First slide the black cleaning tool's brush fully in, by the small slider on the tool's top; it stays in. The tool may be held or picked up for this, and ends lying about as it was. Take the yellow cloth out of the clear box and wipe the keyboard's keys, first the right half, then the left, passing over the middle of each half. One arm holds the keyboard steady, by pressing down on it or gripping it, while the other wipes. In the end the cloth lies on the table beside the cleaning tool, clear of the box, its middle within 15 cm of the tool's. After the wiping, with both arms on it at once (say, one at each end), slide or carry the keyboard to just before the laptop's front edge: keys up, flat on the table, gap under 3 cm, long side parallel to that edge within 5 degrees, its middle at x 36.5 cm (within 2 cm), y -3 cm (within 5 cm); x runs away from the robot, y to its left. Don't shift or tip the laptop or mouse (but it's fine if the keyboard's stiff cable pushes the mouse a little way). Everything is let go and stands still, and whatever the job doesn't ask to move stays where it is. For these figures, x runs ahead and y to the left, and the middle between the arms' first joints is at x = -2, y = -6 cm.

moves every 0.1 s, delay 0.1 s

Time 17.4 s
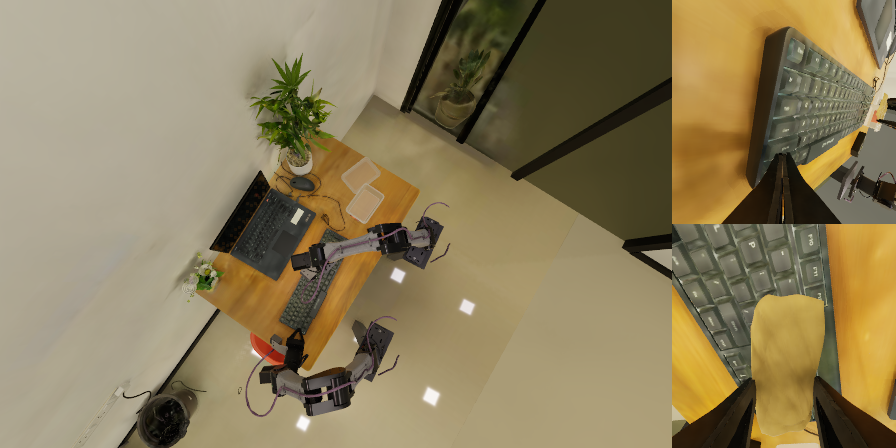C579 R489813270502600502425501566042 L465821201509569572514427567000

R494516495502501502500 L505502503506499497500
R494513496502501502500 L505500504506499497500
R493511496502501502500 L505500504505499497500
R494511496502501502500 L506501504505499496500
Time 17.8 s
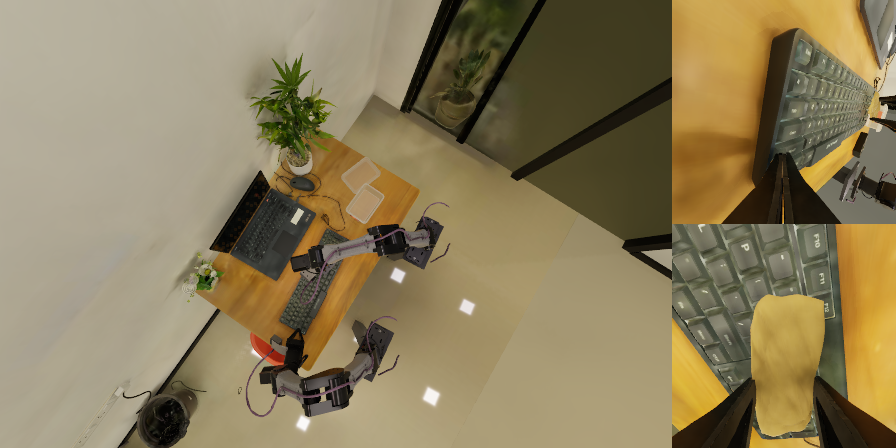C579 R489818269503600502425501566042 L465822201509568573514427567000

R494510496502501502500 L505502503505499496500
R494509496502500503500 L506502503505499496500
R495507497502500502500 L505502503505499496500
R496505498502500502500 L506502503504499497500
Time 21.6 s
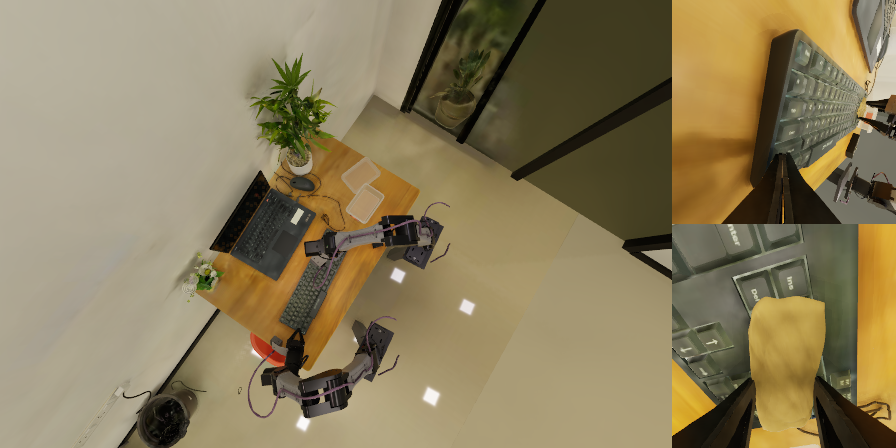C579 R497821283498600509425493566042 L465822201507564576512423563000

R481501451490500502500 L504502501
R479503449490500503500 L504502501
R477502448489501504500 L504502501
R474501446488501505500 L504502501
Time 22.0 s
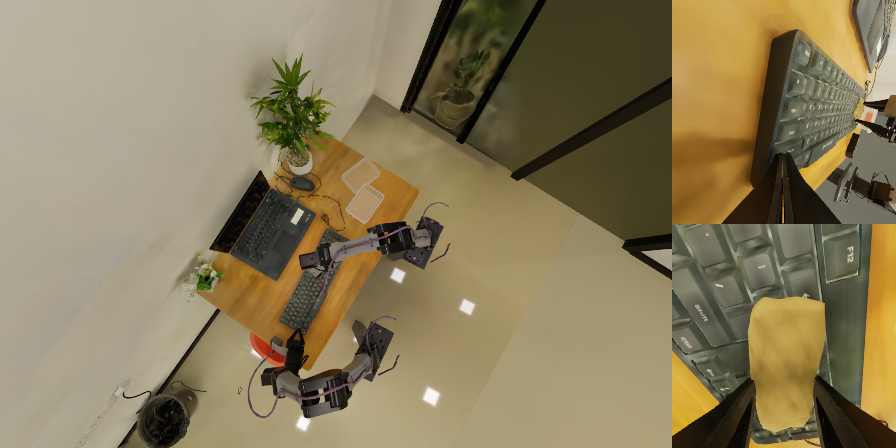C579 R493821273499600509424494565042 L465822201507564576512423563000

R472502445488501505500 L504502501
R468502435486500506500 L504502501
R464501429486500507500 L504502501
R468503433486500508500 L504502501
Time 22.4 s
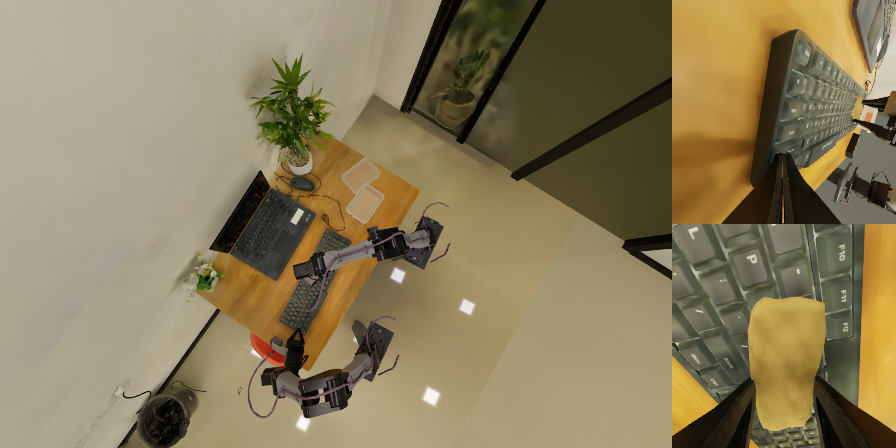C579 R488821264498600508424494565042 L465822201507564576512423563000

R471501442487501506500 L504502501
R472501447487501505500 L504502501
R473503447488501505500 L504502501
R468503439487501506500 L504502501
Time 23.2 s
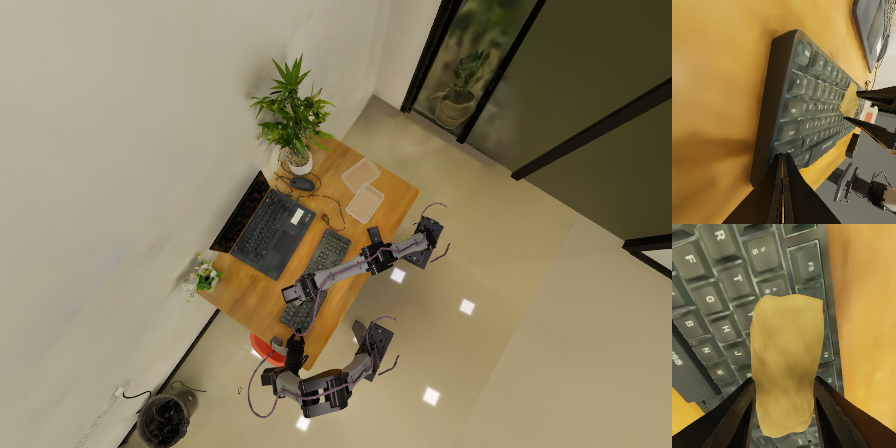C579 R475821246491600503425492566042 L465822201507564576512423563000

R471499428482499508500 L504502501
R476499423479498510500 L504502501
R476500431480498509500 L504502501
R480500427478497510500 L504502501
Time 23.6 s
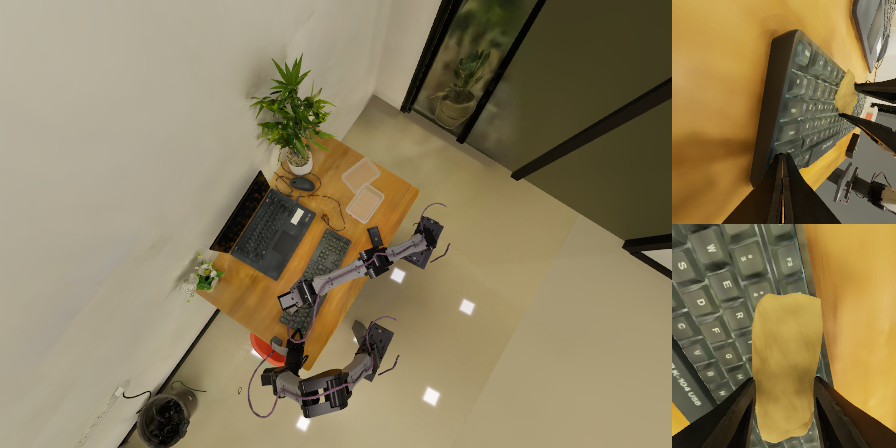C579 R470821238485599498426490567042 L465822201507564576512423563000

R474500423476497511500 L504502501
R479503431478496511500 L504502501
R485504452483497508500 L504502501
R487501460484497506500 L504502501
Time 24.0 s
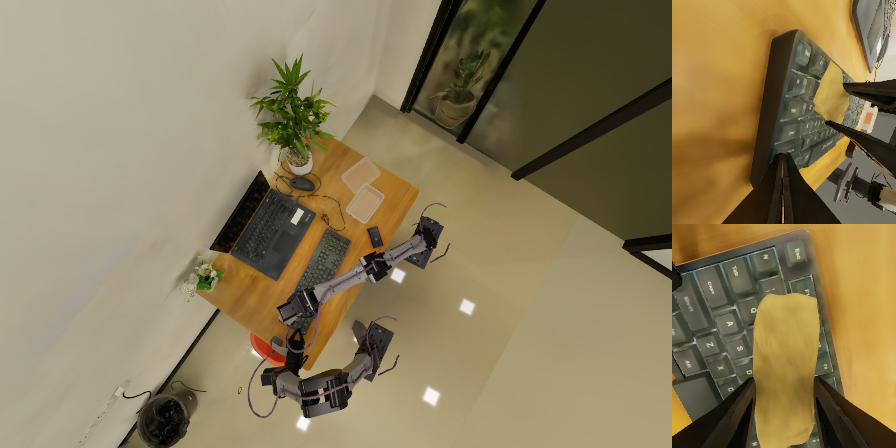C579 R465821225477597487426491567042 L465822201507564576512423563000

R494500475488498502500 L504502501
R503501492495498498500 L504502501
R511500506501498494500 L504502501
R517501517505499491500 L504502501
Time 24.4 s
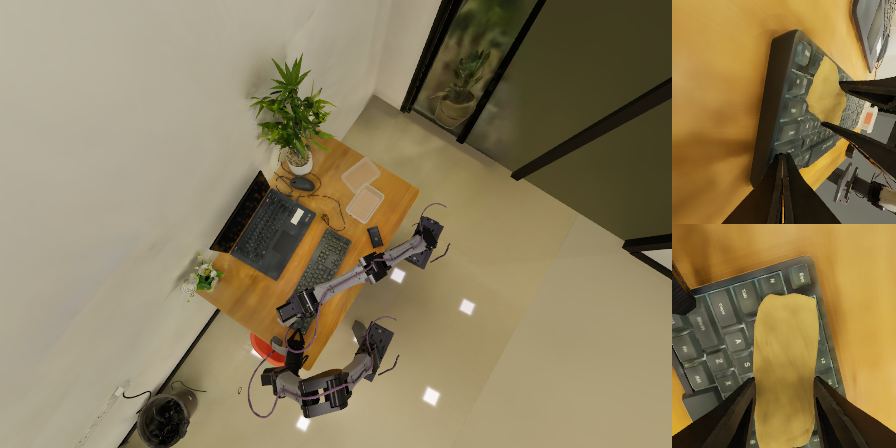C579 R463821222476595482426493567042 L465822201507564576512423563000

R523502527508499488500 L504502501
R525501534510499487500 L504502501
R531502541513499484500 L504502501
R537502550516499481500 L504502501
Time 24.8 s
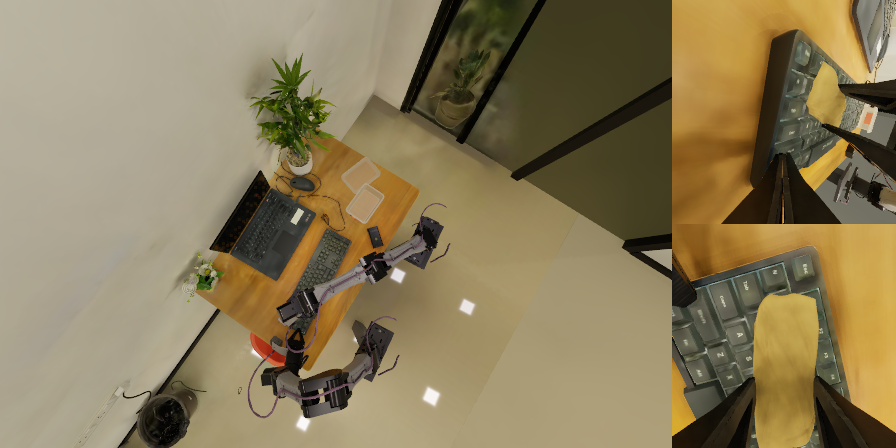C579 R465821223478596484426494567042 L465822201507564576512423563000

R539500555518500480500 L504502501
R539500556518500481500 L504502501
R538500554518501482500 L504502501
R533500547515501484500 L504502501
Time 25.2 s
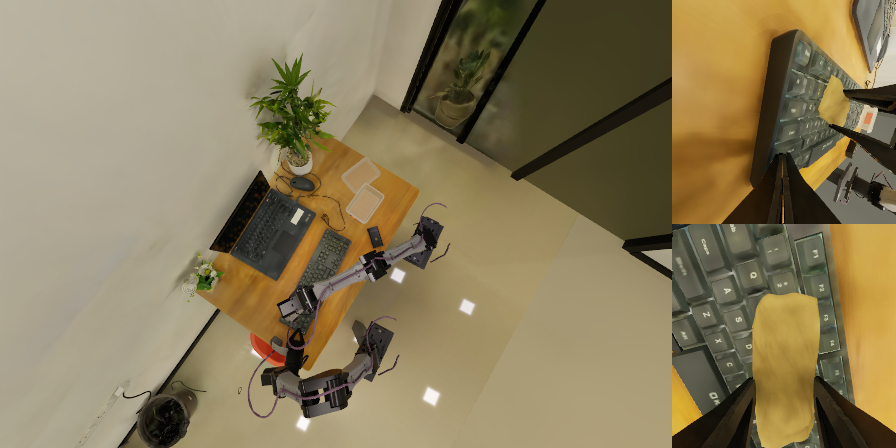C579 R469821230486599491425495565042 L465822201507564576512423563000

R529498542513501486500 L504502501
R527500539511501487500 L504502501
R527499540511501488500 L504502501
R526499539510501488500 L504502501
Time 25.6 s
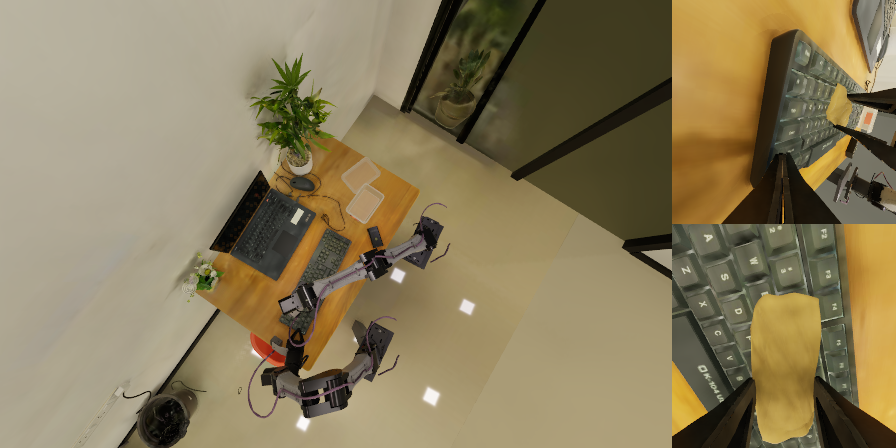C579 R473821235490599496425495565042 L465822201507564576512423563000

R524501537509501489500 L504502501
R522502535508501490500 L504502501
R522501535508501490500 L504502501
R520500532508501490500 L504502501
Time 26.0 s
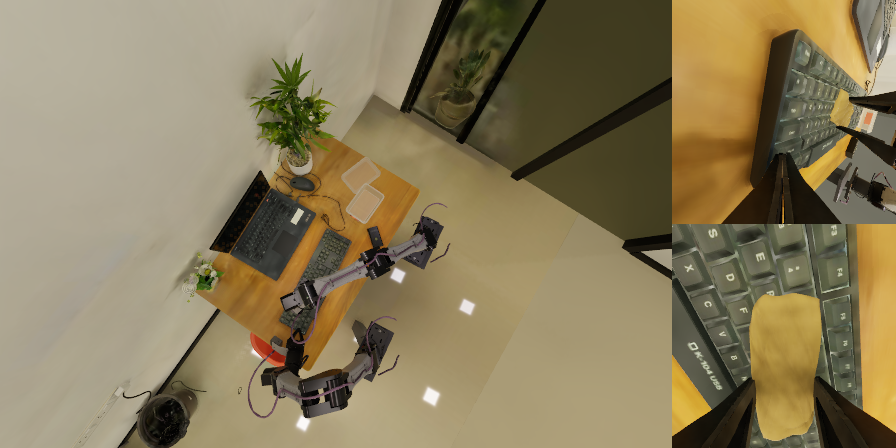C579 R475822238492600498424495565042 L465822201507564576512423563000

R518501530507502491500 L504502500
R517501528507502491500 L504502501
R517500528507502491500 L504502501
R500500500500500500500 L504502501
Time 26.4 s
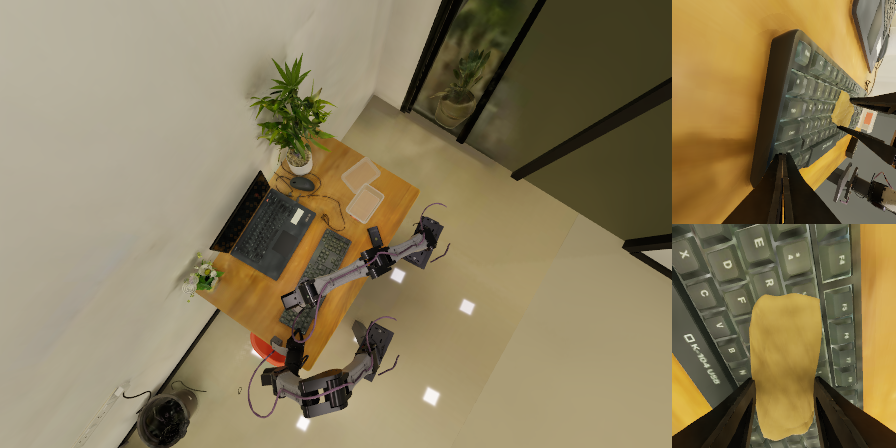C579 R476822239493600499424495565042 L465822201507564576512423563000

L504502501
L504502501
R500500504 L504502501
R500500504 L504502501
R500500504 L504502501
R500500503 L504502501
L504502501
L504502501
L504502501
L504502501
L504502501
R502485503 L504502500
R504470504 L504502501
R505456506500501499500 L504502501
R503458503 L504502501
R514467512 L504500501499505501500
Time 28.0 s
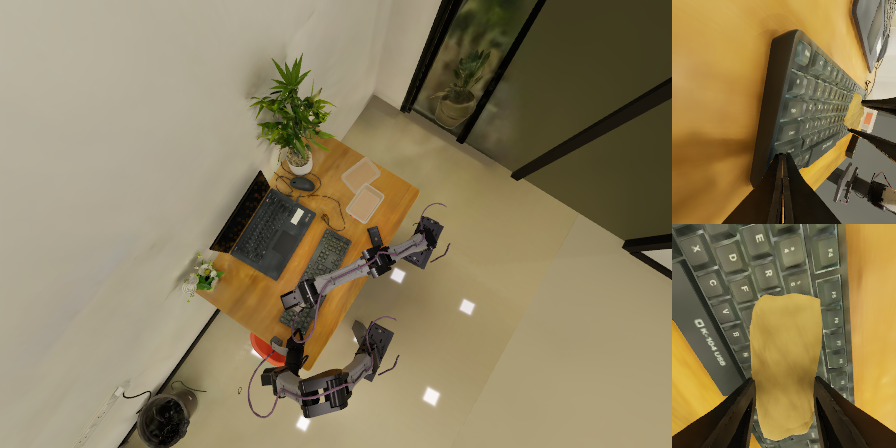C579 R476815240493600499424495565042 L465822201507564576512423563000

R529482522500501497500 L504498500498509504500
R535480528 L505495500498513506500
R513466516496501507500 L504495500498512504500
R506462512494500511500 L503493500498512505500
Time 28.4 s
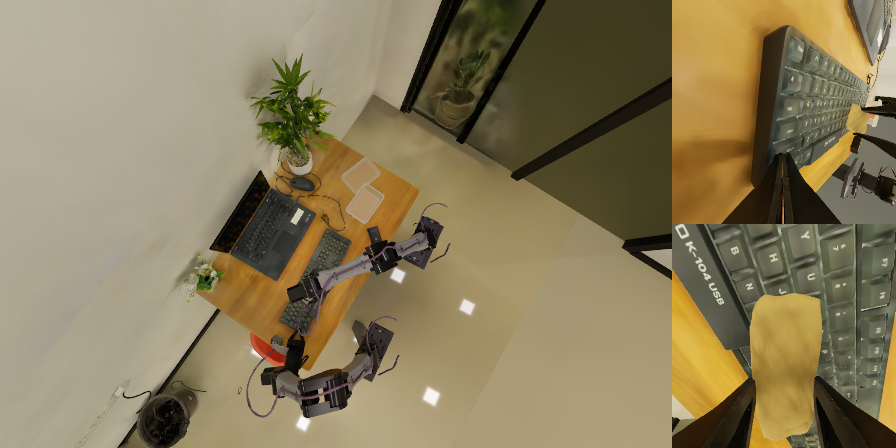C579 R488817249505600505426501567042 L466822201509565576519424562000

R509467513494499511500 L502491499498513507500
R521476521496499507500 L501488499497514509500
R515478515496498507500 L499488499498512507500
R512477516496499508500 L497487499498512508500
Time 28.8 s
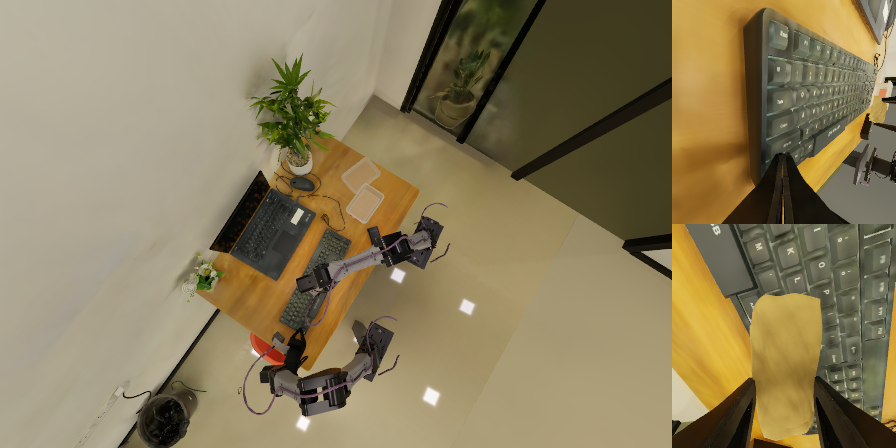C579 R495813256503600504427500569042 L467821201515566573530426560000

R514478517495498509500 L495485498499513509500
R522479522496498507500 L496485499499514510500
R514478516496498507500 L496486499499511509500
R512478515496498508500 L497488499499511508500
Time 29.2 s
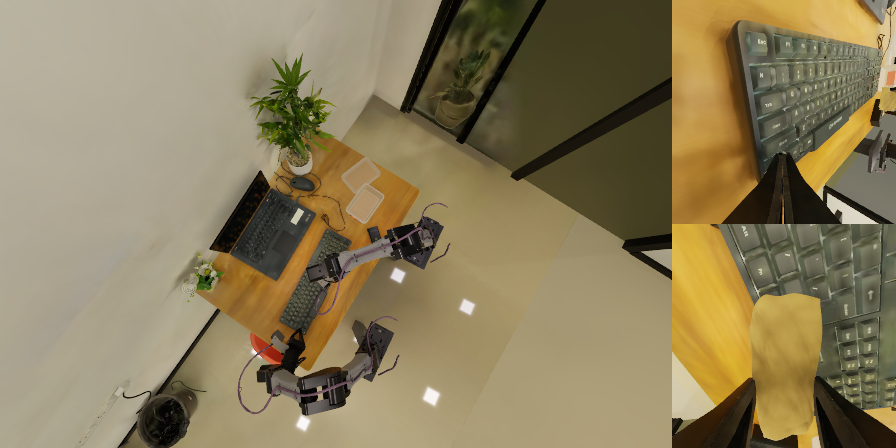C579 R504812265503600504429500570042 L466820201518568571543430557000

R516481517496498507500 L496487499499512509500
R525483523497498506500 L494486498498514511500
R517482517497498506500 L495487499499512509500
R516482517496498507500 L495487499499512509506
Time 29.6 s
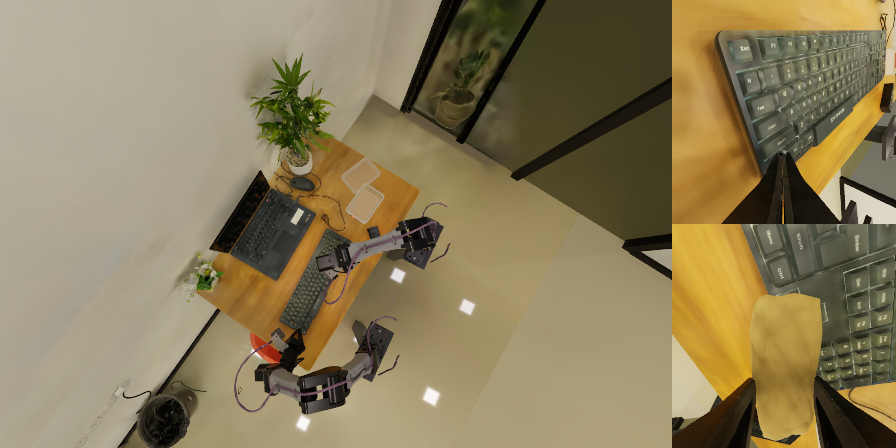C579 R512811272503600503430500571042 L466819201520570568554434552000

R517484518496497507500 L495488498499512509506
R526486523497497505500 L493488498498514510506
R518485516497497505500 L494489499499511508505
R518486516497497505500 L495489499499512508508
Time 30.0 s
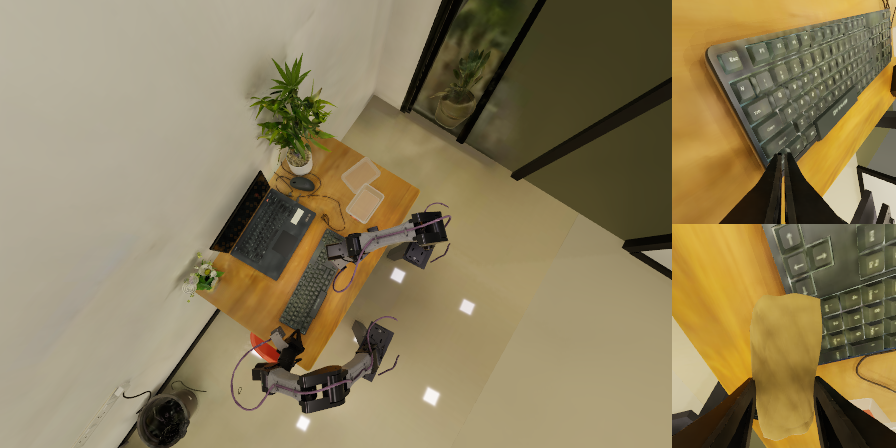C579 R520810281503600503431500572042 L465818201522573565565440546002

R521488518497497505500 L496491499499512508508
R529489523497497504500 L495491498499514509500
R520488518497497505500 L496491499499511508500
R519488517497496505500 L495491499499512508507
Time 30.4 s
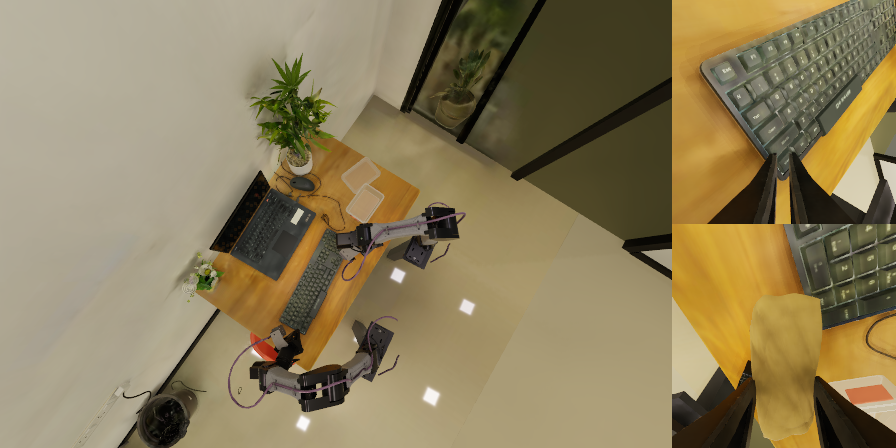C579 R529809289503600503432500573042 L464817201523575562575445538009

R523490518497496504500 L496491499499512508507
R530491522497496503500 L494491499499514510500
R523490516497496503500 L495491499499511508500
R523491516498496503500 L494492498499512508507
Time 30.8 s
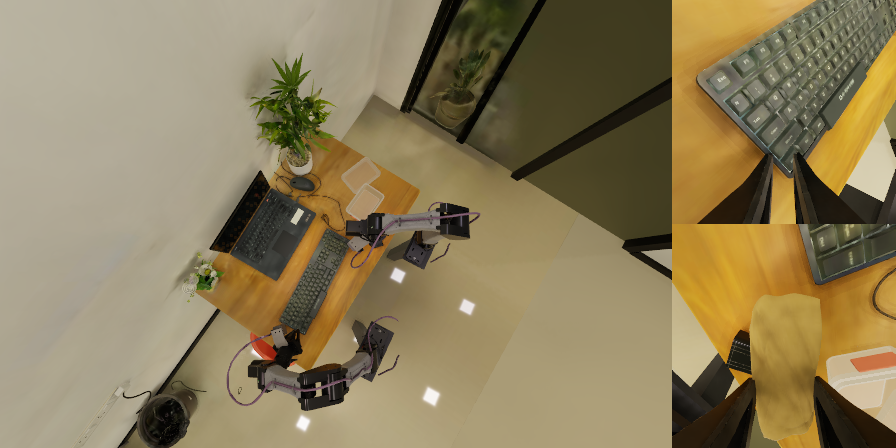C579 R537808297502600502433500575042 L463818200524577559583452529015

R526493517498495502500 L494492498499512509507
R533494522498496502500 L493492498498514510500
R526492516498496502500 L494492499499511508500
R525492516498494502500 L492491499499512509507
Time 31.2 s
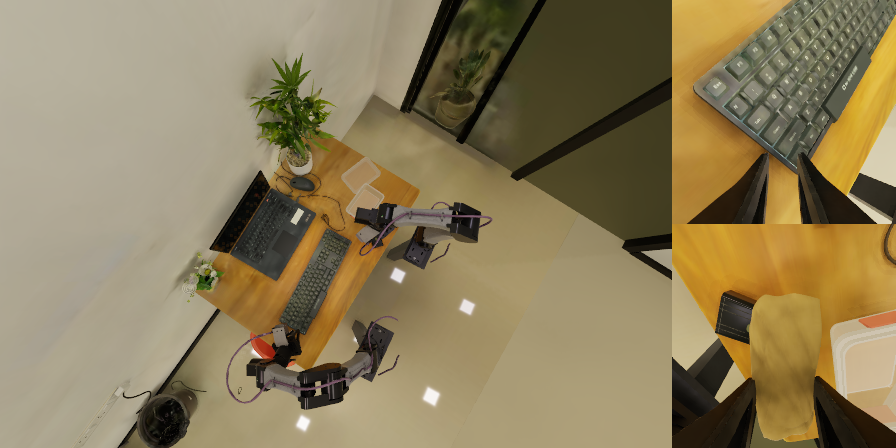C579 R545808305502600502435500576042 L462818200525580555589458520021

R527494517498494502500 L491492498499512510507
R533495522498495501500 L490492498499514510500
R526494515498494501500 L492493499499511508500
R523502513498493501500 L490493499499512509508
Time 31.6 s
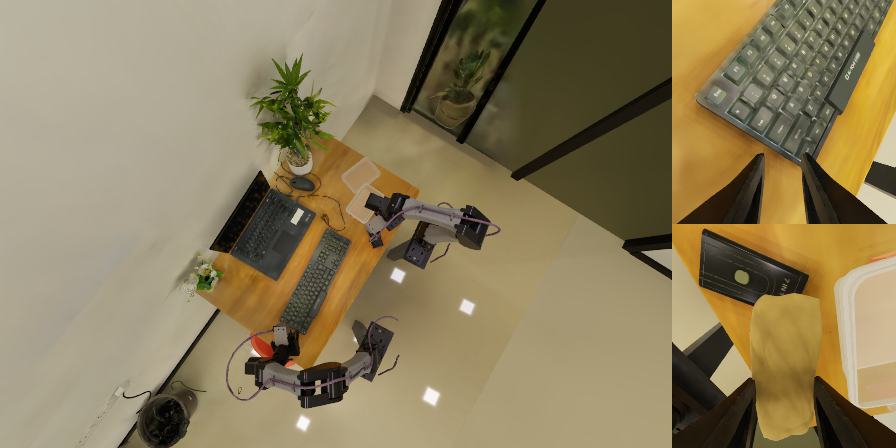C579 R554807313503600501437501578042 L461818200525582552593465510028

R524510514498492502500 L491493498499513510508
R528516518499494502500 L489493498498514511500
R515521513500493504500 L488493498498514512507
R501522507501492505500 L487493498499513511507
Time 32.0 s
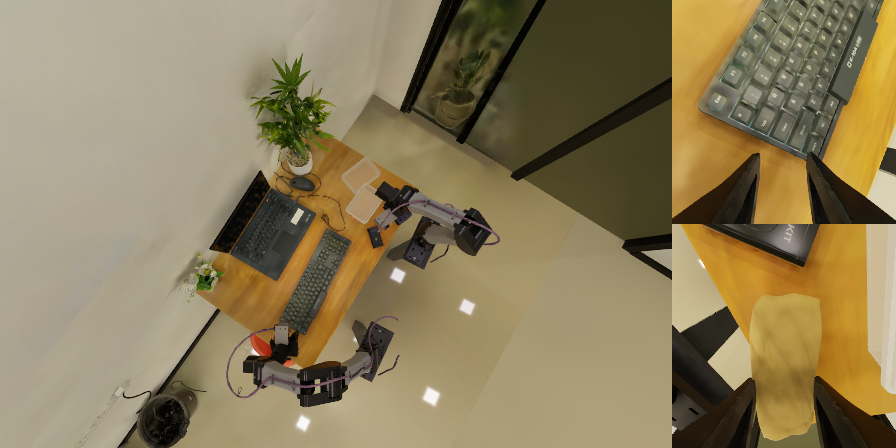C579 R564812319506600498438506578042 L460818199525584548596472498036

R493522503502492506500 L487493498499511510500
R492520503502494506500 L488493499499509509500
R491516504502496506500 L489493499499507508500
R491512504502496506500 L490493500499506507500
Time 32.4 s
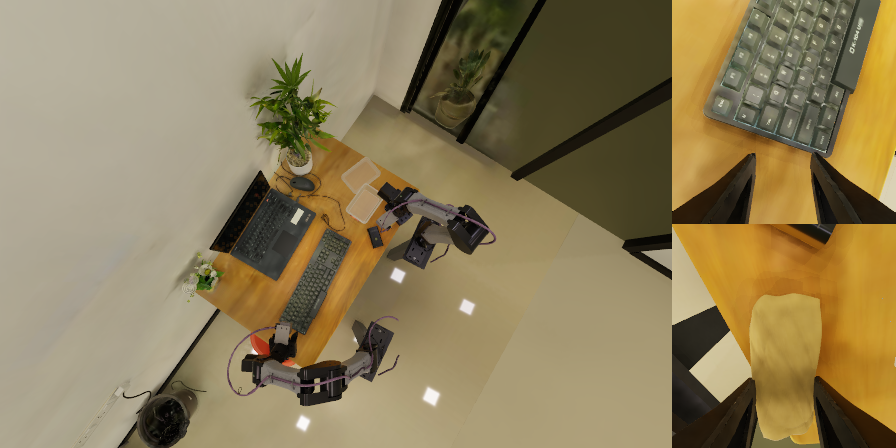C579 R566820319506600498434506575042 L459819199524586545597479489041

R491509503502497505500 L491492500500505506500
R493504502502497505500 L491492500500504506500
R494504501501498505500 L489492500499506507508
R495505501501498504500 L488492499499508509508
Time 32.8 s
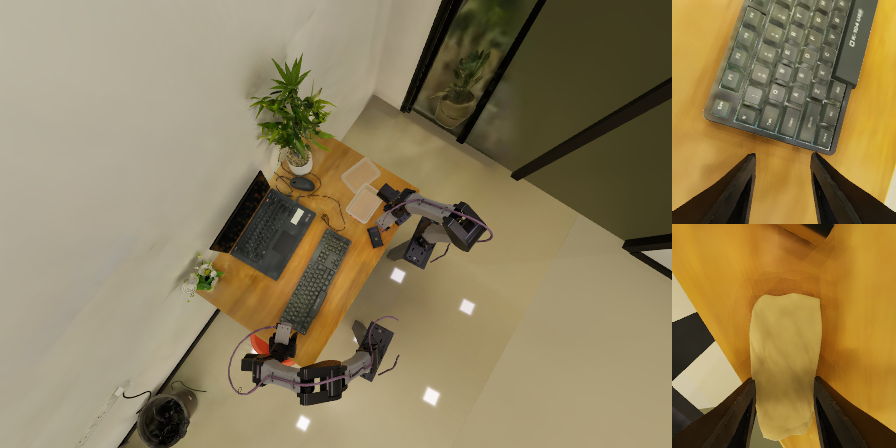C579 R565824320505600499434504575042 L458819199524587544597481484043

R495506500500498504500 L487492499499510510500
R495506499500498503500 L486492499499511511500
R495503500501498504500 L487492499499508509500
R495501499501498504500 L488491500499505507500
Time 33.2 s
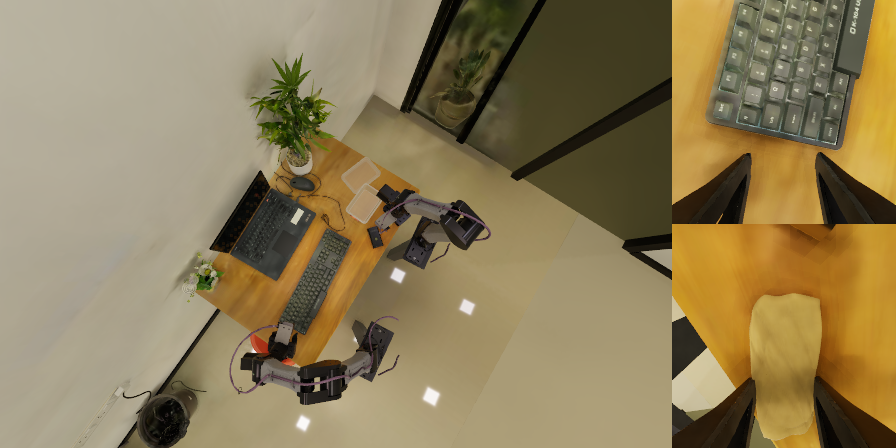C579 R565826320505600499434504575042 L457819199523588541596487476049

R495500500501498504500 L490491500500503506500
R495499499500498504500 L491490500500502505500
R495499500500498504500 L491491500500501504500
R495499499500498503500 L492490500500500504500
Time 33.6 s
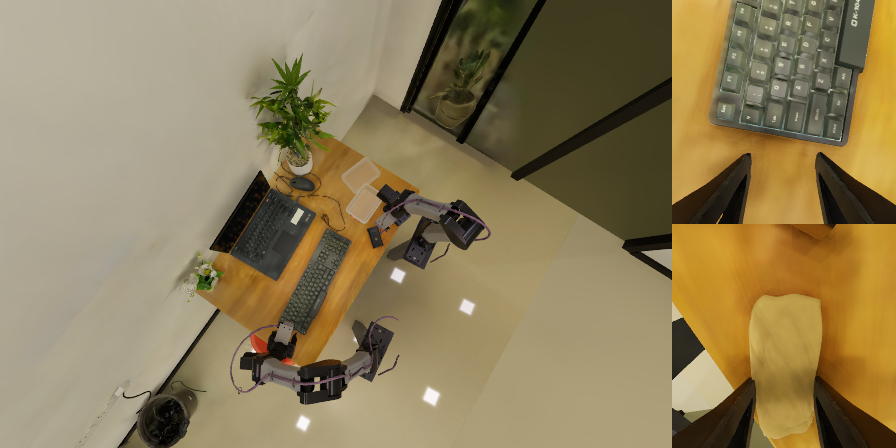C579 R565826320504600499434504575042 L456820199522589541596489473049

R495499499500498503500 L493491500500500503500
R496499499500499503500 L496493500
R498499499 L498494500
R499498500 L500495500
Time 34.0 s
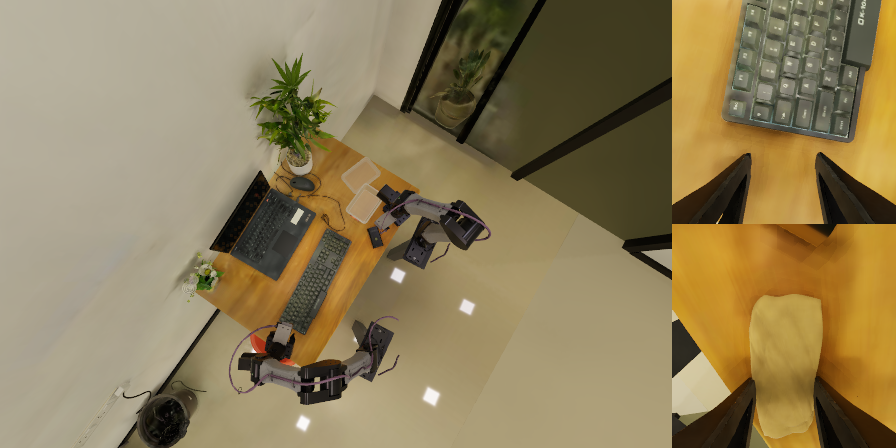C579 R564827320502600500433502574042 L454819198520589541596492472049

R499498500 L501496500
L501496500
L501496500
L500496500
